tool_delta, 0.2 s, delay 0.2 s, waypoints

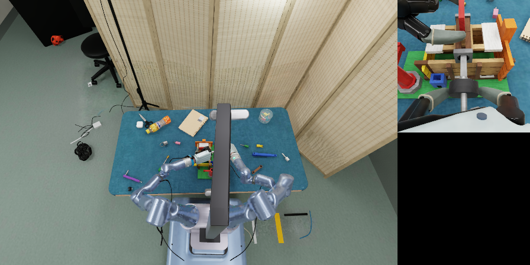R 122 1301 586, -71 70 -1, 3 4 100, 39, tips -6 67 134, -5 128 142, -12 86 85, -30 86 81, -49 91 78. L 17 1257 584, 1 52 86, 100 1 -2, 65, tips -8 55 136, -8 140 145, 5 86 85, 23 87 81, 41 93 78. Camera 1403, -1 87 49, 100 1 0

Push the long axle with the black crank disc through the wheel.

R510500510500499500461t500500500i500500500r500500500l500500500 L500500500500499500456t500499500i500500500m500500500
